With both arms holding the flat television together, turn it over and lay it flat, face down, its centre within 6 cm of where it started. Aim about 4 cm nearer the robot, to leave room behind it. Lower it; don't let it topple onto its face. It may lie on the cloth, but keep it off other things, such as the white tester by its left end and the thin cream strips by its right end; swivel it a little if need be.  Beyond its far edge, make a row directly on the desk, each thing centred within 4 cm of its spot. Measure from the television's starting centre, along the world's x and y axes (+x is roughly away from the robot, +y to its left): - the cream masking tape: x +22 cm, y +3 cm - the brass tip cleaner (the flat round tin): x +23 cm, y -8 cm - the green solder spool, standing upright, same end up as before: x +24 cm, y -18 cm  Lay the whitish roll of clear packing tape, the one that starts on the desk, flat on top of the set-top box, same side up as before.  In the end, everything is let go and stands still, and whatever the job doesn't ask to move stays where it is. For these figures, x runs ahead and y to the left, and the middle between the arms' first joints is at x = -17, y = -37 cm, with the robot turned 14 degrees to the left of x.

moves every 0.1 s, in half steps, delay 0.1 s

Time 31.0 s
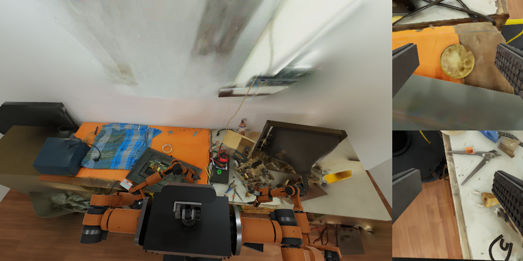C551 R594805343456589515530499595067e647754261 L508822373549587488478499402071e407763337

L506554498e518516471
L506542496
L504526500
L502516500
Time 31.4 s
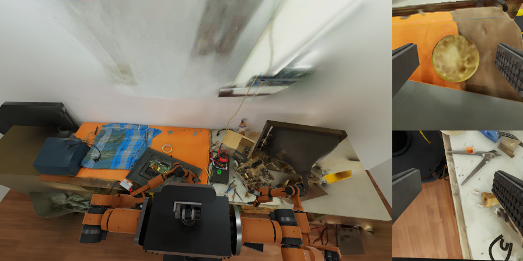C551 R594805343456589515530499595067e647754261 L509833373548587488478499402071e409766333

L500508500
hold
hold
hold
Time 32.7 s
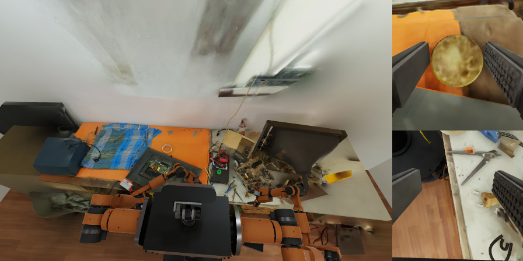C551 R594805343456589515530499595067e647754261 L510835373549587488478499402053e411766333

L500500500500500500491
L500500500500500500495
L498488500500500500495
L498474500500500500495
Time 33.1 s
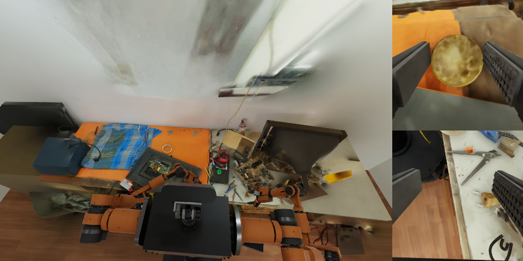C551 R594805343456589515530499595067e647754261 L510835373549587488478499402052e411766333

L496446500500500500505
L494424500
L491412509500498500500
L487408513500496500500
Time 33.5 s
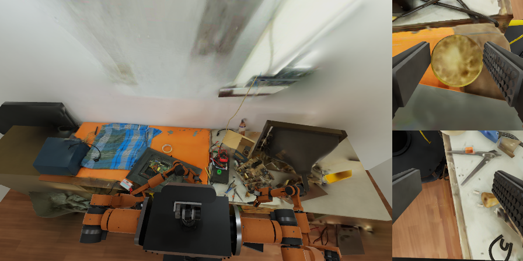C551 R594805343456589515530499595067e647754261 L510822373549586488479499402052e410765335

L467436552502482500500
L449466589502470500500
L438490608500464500500
L439502614500462500500
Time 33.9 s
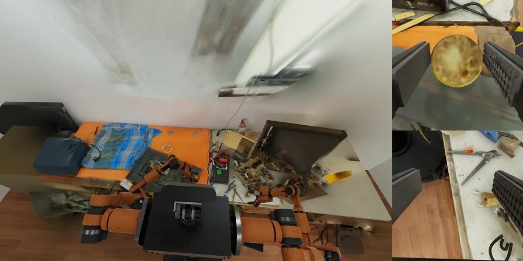C551 R594805343456589515530499595067e647754261 L503811385550586496494499400052e407762339

L437508614500460500500
L437506614500460500500
L437506614500460500500
L437504614500460500500e505490514
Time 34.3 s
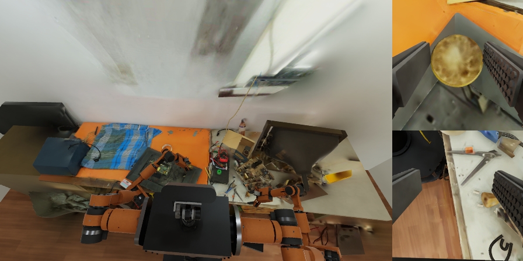C551 R594805343456589515530499595067e647754261 L490812410549586510523498403052e403760342

L437506612500460500500e509486517
L439506612502460500500
L439504614502462500500
L437504614500462500500
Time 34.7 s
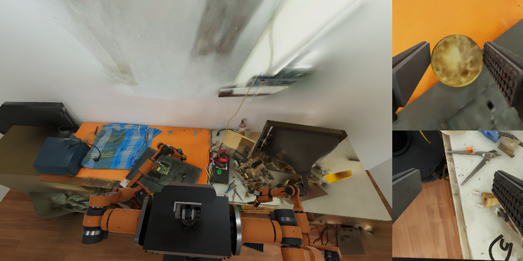C551 R594805343456589515530499595067e647754261 L475814434543587525551499414052e404757346

L441514610500462500500
L446524601500464500500
L468554566500478500500
L488576537502490500500
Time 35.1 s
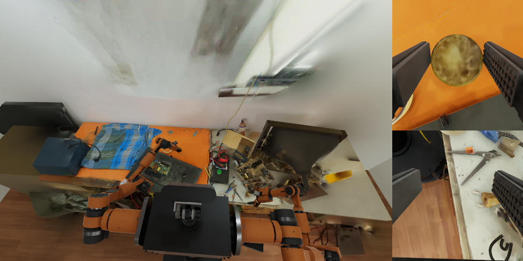C551 R594805343456589515530499595067e647754261 L463819456535587535572499430052e407750353

L499576514
L502564504
L502538504
L500518500
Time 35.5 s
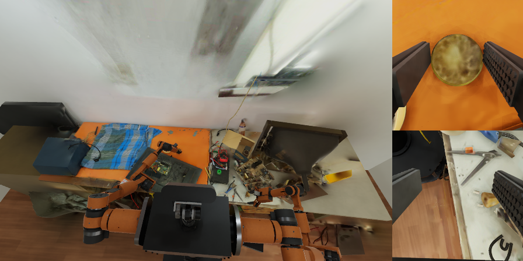C551 R594805343456589515530499595067e647754261 L462834459534587537574500433052e410748355

L500506500
hold
hold
hold
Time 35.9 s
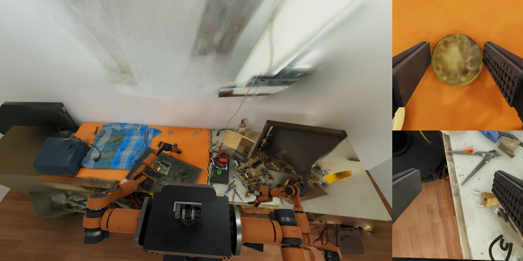C551 R594805343456589515530499595067e647754261 L462834460534586537574500433052e411748356

hold
L500500500500500500521
L500500500500500500521
L502500500500500500517
L500500500500500500505
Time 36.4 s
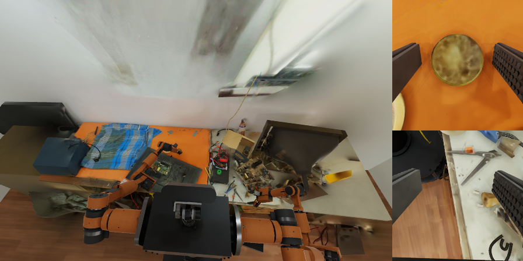C551 R594805343456589515530499595067e647754261 L462835460534586537574500433069e411748356

hold
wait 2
L500488498
L498478498
L496454496
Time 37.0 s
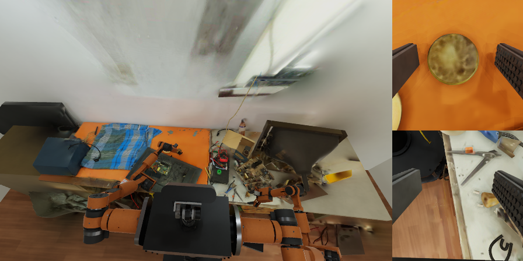C551 R594805343456589515530499595067e647754261 L463833459535586537574499432071e410748355

L496432494
L499420490
L503412486502502498500
L538428464
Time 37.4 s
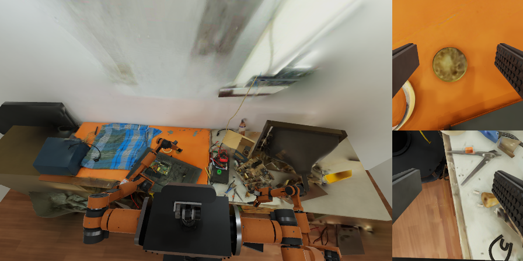C551 R594805343456589515530499595067e647754261 L464818457535586537573499432071e409750353

L573448441504502498500
L598468428504504496500e524534460
L604480424504504496500e526532460
L604484424506506496500
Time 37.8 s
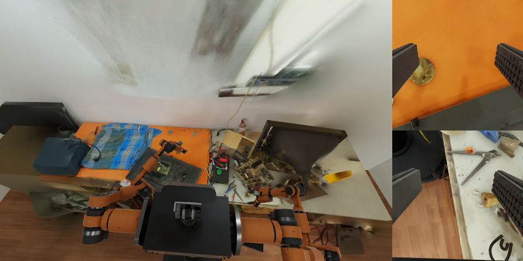C551 R594805343456589515530499595067e647754261 L478808446538584539573499431071e411756347

L606484423506504496500
L606488423504504496500
L606488423504504496500e530512474
L604490426504504496500e521508483
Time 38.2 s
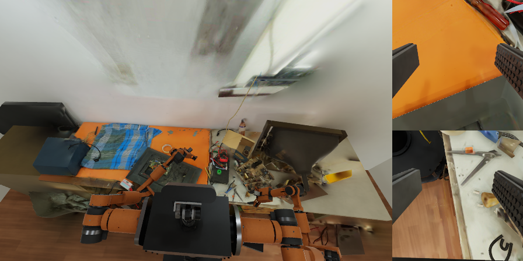C551 R594805343456589515530499595067e647754261 L501805430541582540571499429071e421761338

L602494428504504496500
L600498428504502496500
L602502428504504496500e539502478
L600506430504504496500e535498484
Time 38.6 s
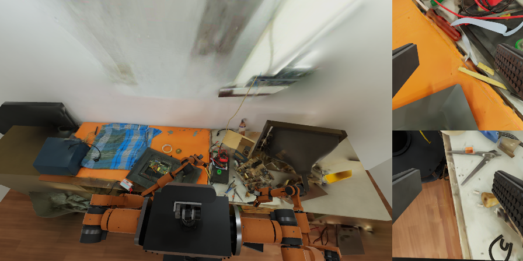C551 R594805343456589515530499595067e647754261 L522803414545579542569499428071e429763332

L596508432
L584508439502502498500
L575506447504502498500
L550504465
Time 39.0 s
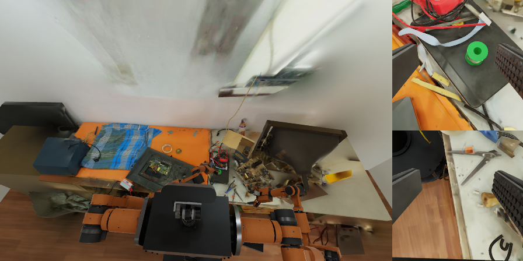C551 R594805343456589515530499595067e647754261 L541805401547577543568500427071e438762328

L529504476
L513502489e500498502
L506500498e494498508
hold
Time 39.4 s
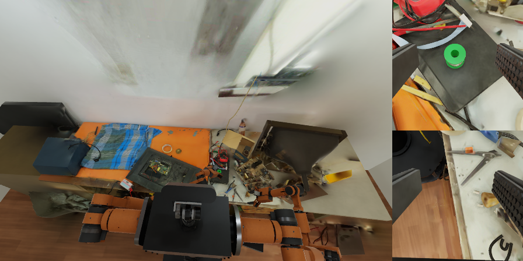C551 R594805343456589515530499595067e647754261 L547805397547577543568500426071e441762325

hold
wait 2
L504514506500500498495
L509528511500500498495
L511548519500500500495
